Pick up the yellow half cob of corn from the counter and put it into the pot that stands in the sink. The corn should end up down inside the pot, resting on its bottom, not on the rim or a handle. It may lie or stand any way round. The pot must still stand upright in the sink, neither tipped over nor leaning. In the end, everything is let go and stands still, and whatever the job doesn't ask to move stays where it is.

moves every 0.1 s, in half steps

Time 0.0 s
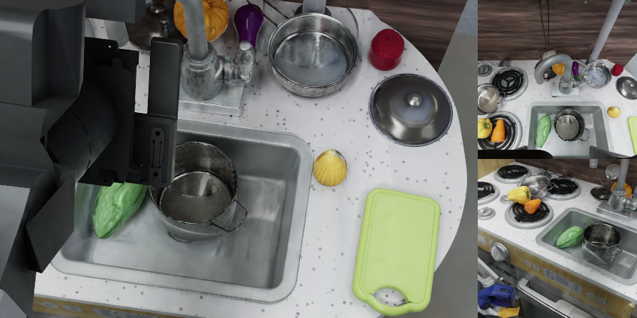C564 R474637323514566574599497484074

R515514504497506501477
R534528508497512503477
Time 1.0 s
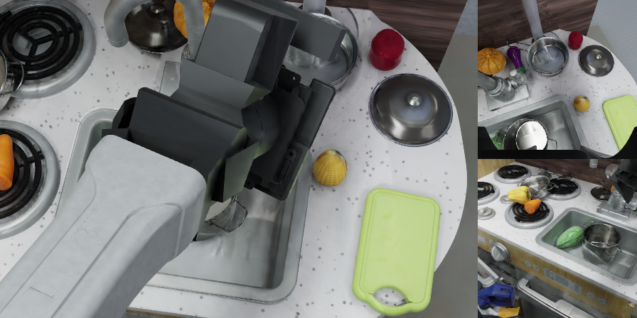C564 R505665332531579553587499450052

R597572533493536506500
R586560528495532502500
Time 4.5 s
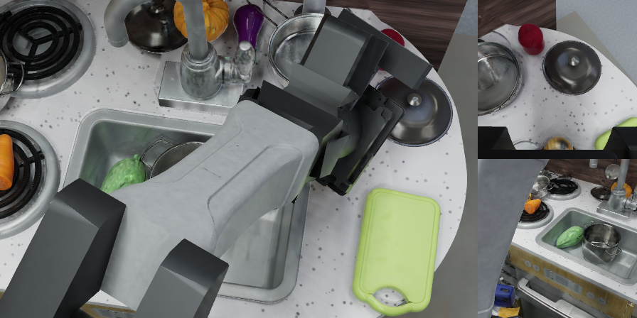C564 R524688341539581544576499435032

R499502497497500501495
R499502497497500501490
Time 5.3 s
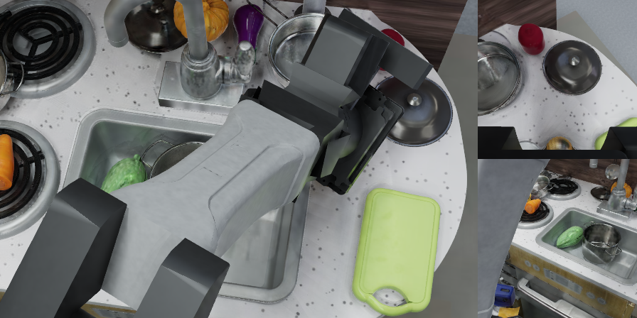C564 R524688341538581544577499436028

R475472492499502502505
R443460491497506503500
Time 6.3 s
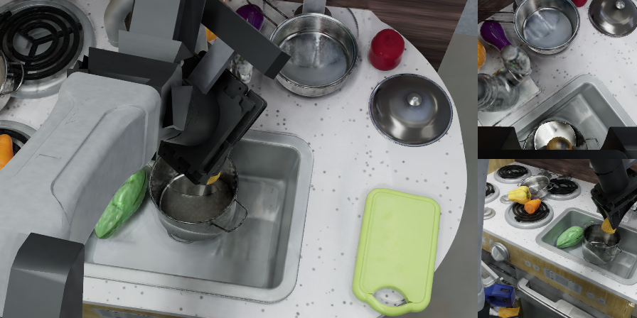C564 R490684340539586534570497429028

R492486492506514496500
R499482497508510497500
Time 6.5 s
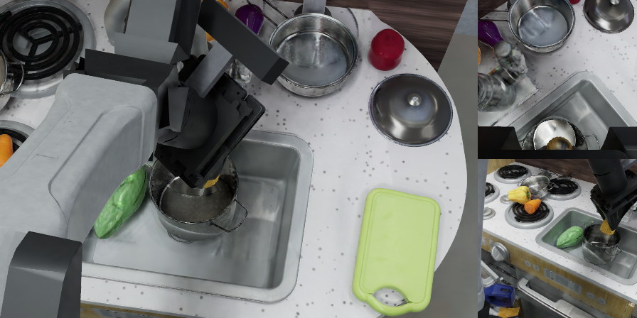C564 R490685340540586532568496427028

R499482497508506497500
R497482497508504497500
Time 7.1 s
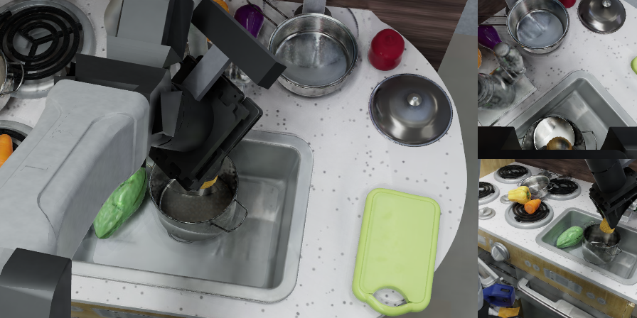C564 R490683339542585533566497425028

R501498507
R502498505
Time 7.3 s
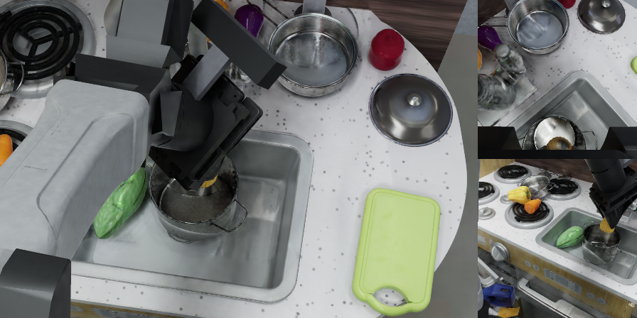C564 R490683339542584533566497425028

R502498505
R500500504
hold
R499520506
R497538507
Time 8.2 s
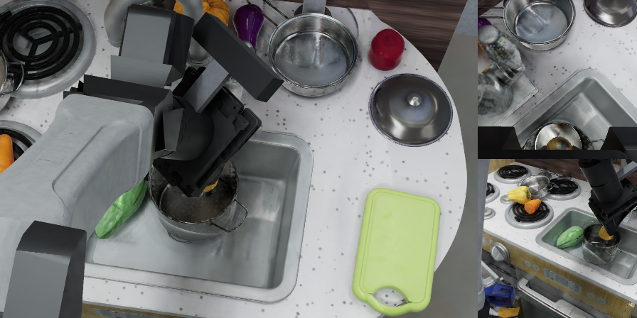C564 R490691341542584535566499425028

R497562497
R499548502
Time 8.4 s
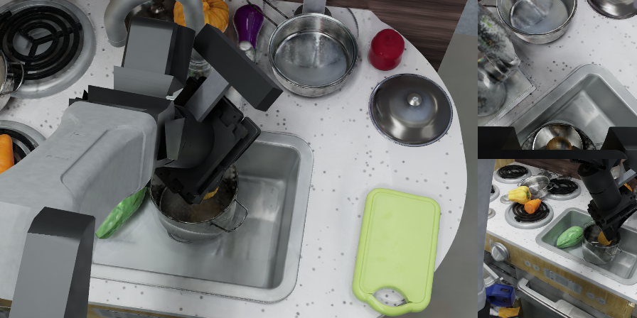C564 R490694341542584535566499425028

R498536499
R496532494
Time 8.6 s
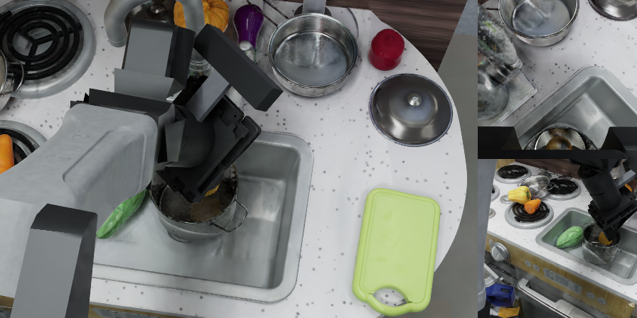C564 R490695342542583537566500425028

R496532489493500501500
R495532487493500501500
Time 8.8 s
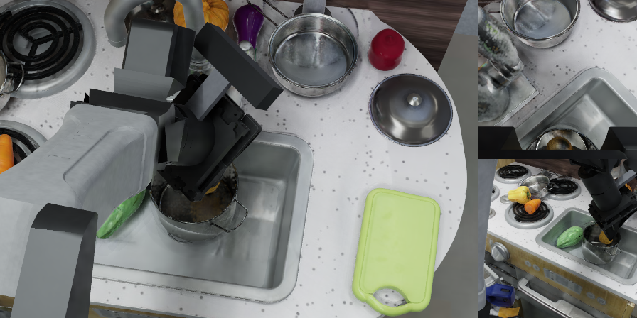C564 R490694343543582538566500425028

R494532484493500501500
R495532482490498502500
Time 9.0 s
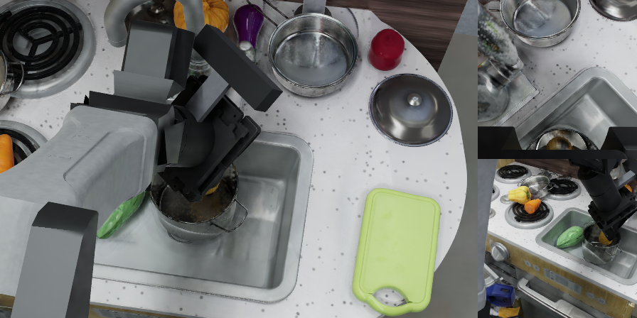C564 R490696342542583537566500425028

R496528485490500502500
R498516490
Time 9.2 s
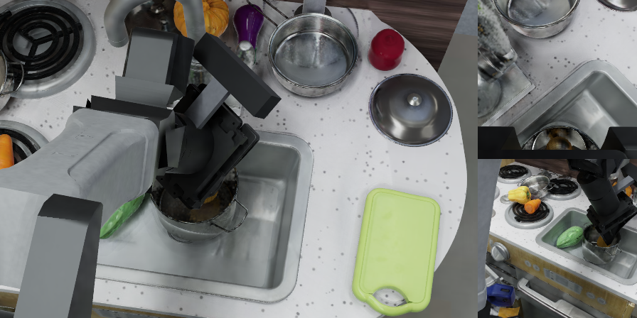C564 R489698341542583536566499425028

R498504495
hold
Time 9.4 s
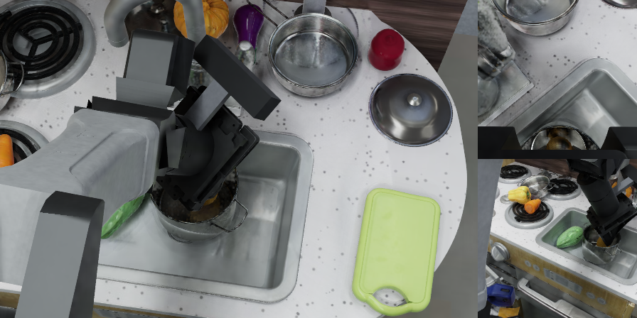C564 R489699341542584535566498425028

hold
hold
hold
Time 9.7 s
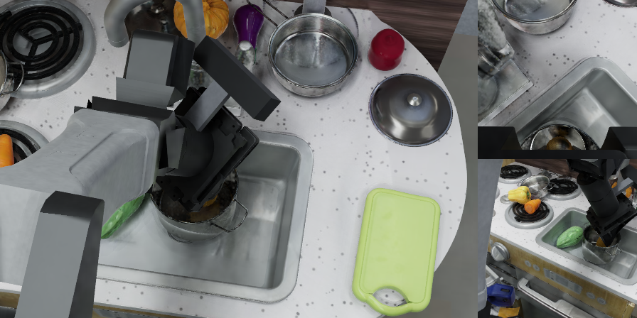C564 R489699340542584534566498425028

hold
hold
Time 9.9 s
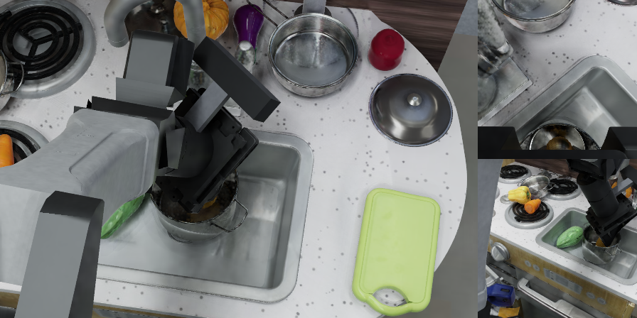C564 R489699340542584534566498425028

R501496503
R501496503
R501496503
R500496504503498499514
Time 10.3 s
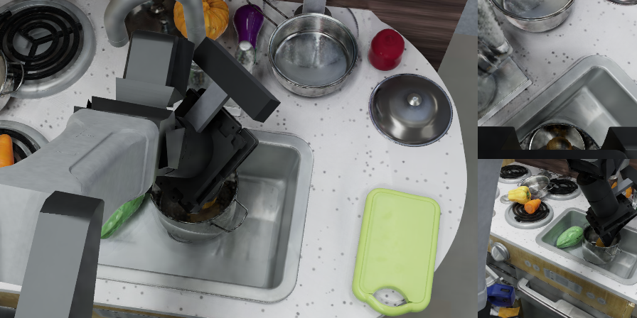C564 R489699340542585534566498425030

R501496503503498499512
R501496503503500499508
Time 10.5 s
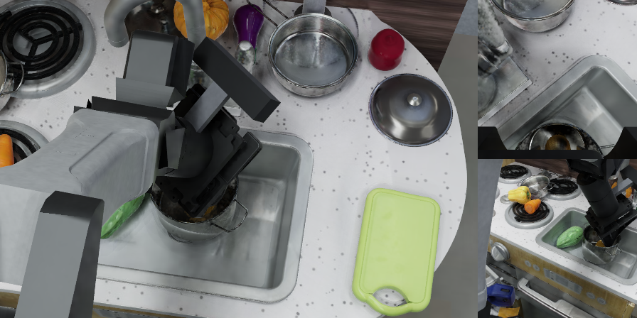C564 R489699340542585534566498425040

R501496503
R501496503
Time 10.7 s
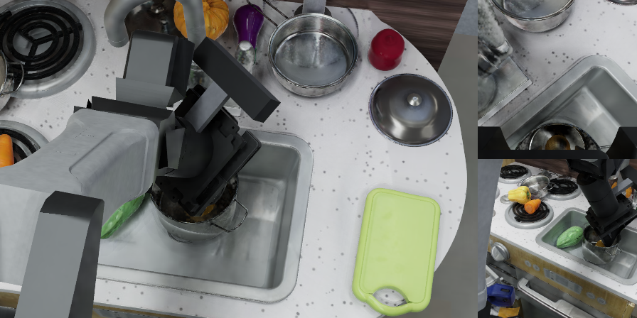C564 R489699340542585534566498425039

R501496503
R501496503
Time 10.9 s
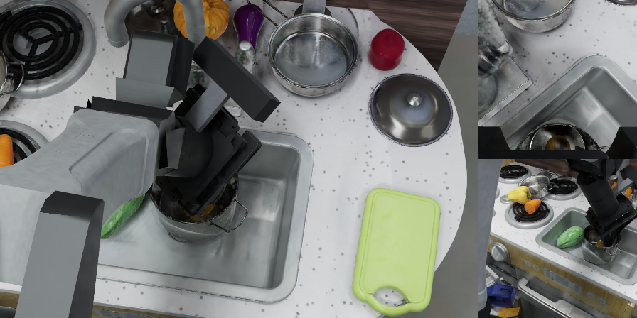C564 R489699340542584534566498425039

R501496503
R500476500
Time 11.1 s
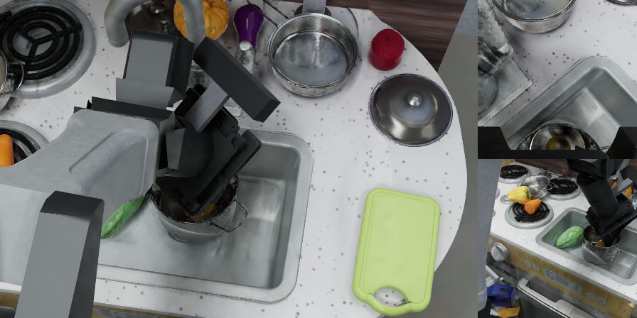C564 R489699340542584534566498425039

R501456498
R499420491
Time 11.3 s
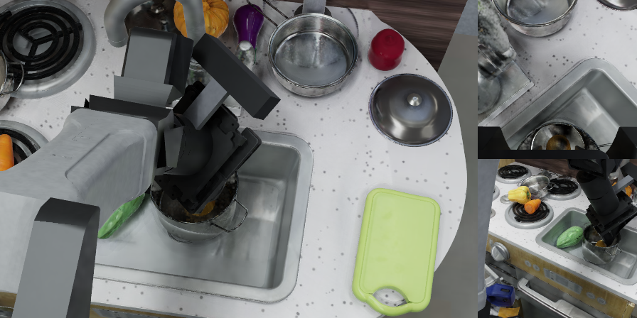C564 R489696340542584535566498425039

R497394486
R495372472
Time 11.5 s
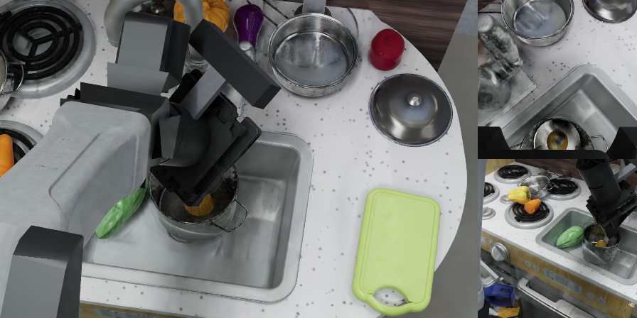C564 R489690340542583536566499425039

R493366456
R491392444493500501500
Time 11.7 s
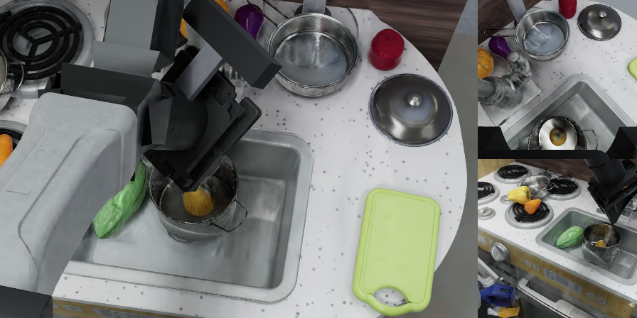C564 R489678339543582539566501425039

R492424442488500502500
R493468456486500503500
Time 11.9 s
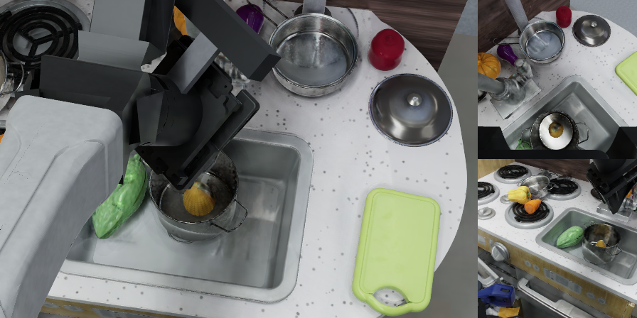C564 R488669336543581540566502425039

R496494468486500503500
R498502480488500503500
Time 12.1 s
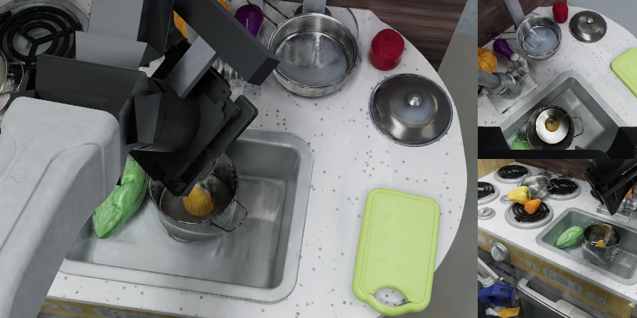C564 R488669333542583537566500425039

R500500489491500501500
R501498494493500501500
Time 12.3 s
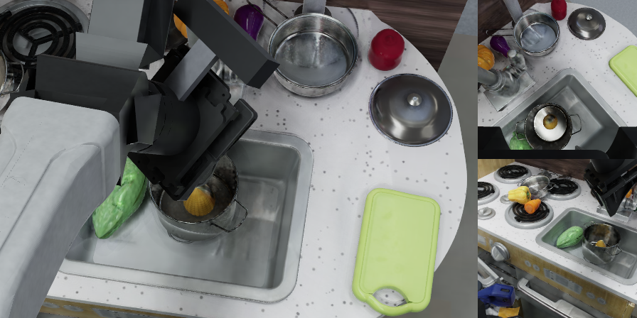C564 R488669332542583536566499425039

R503496497
hold
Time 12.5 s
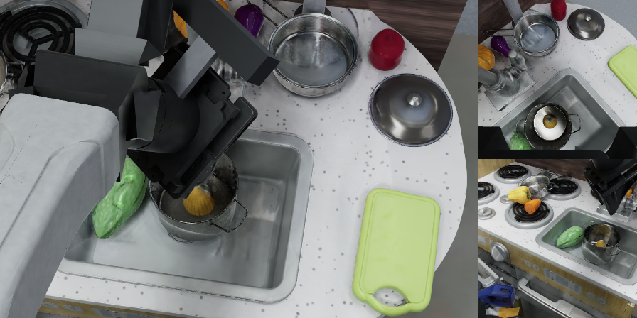C564 R488668332542583536566499425039

hold
R501508498
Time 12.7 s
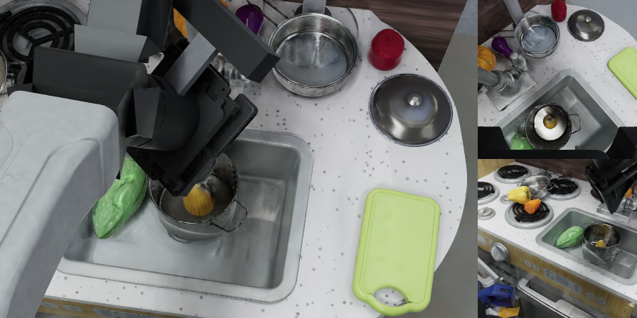C564 R488667332542583536566499425039

R501510498
R500508500
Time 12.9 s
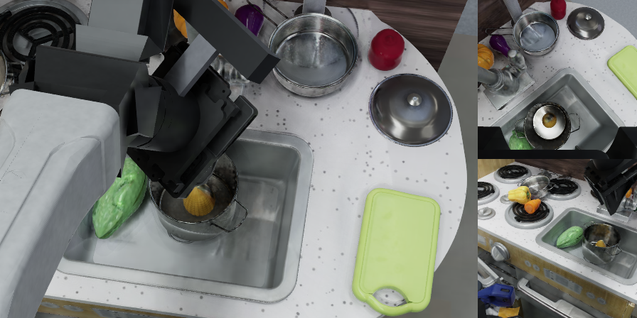C564 R487668332542584534566498425039

hold
hold
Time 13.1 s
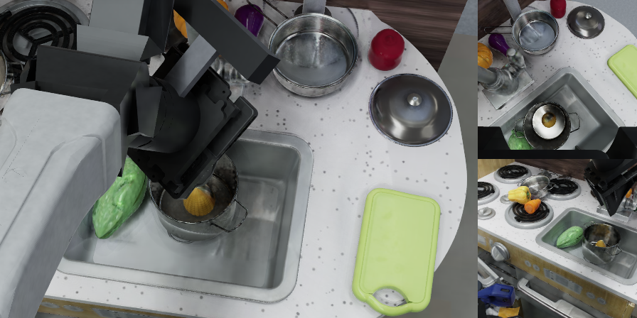C564 R487668332542584534566498425039

hold
hold
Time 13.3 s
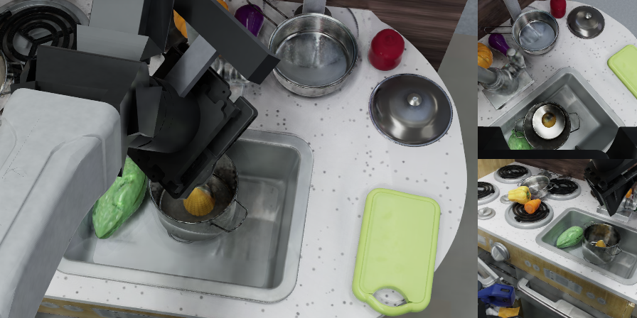C564 R487668332542584534566498425039

hold
hold
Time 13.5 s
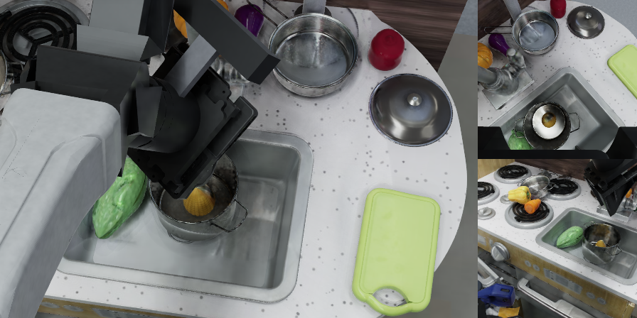C564 R487668332542584534566498425039

hold
hold
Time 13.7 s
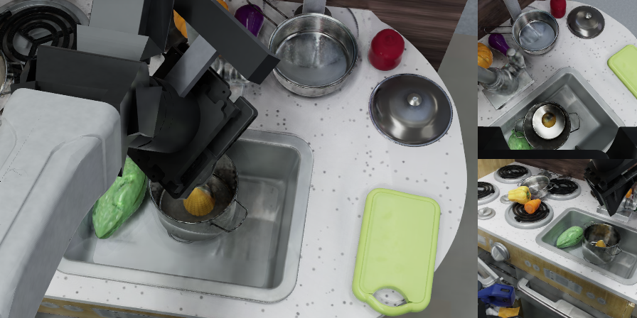C564 R487669332542584534566498425039

hold
hold
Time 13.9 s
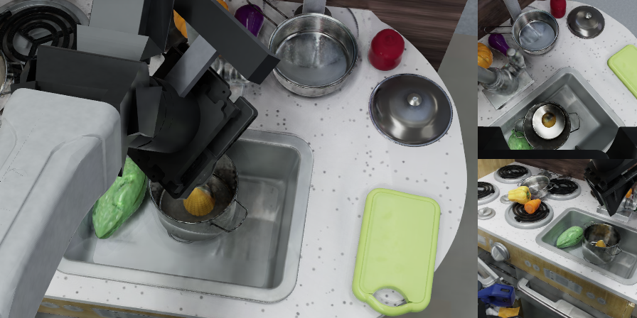C564 R487669332542584534566498425039

hold
hold
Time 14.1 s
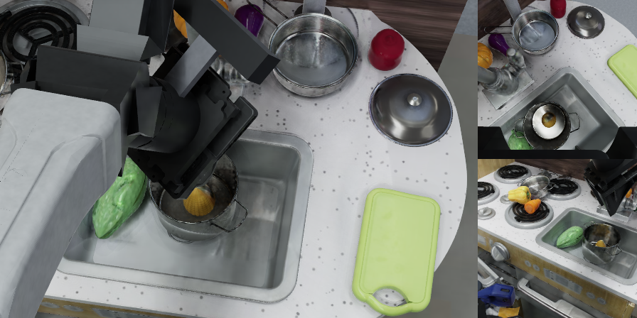C564 R487669332542584534566498425039

done
